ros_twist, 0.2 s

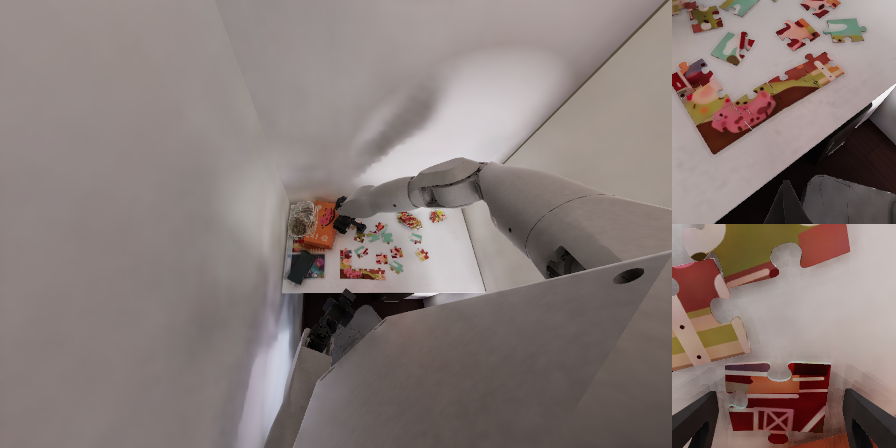R 514 -304 17, 0 -2 -100, -30 95 -2, 66. L 238 -92 136, 20 -75 -63, -97 -25 -1, 0. Base. Head -38 65. Camera 183 7 983, 35 -27 -90, -62 -79 0

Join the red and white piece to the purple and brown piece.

right_twist: {linear: {x: -0.005, y: 0.004, z: -0.005}, angular: {x: -0.01, y: 0.01, z: 0.02}}
right_gripper: {position: 0.067}
left_twist: {linear: {x: 0.000, y: 0.000, z: 0.000}, angular: {x: 0.00, y: 0.00, z: 0.00}}
left_gripper: {position: 0.000}
cmd_vel: {linear: {x: 0.000, y: 0.000}, angular: {z: 0.00}}
head: {pan: 0.00, tilt: 0.00}
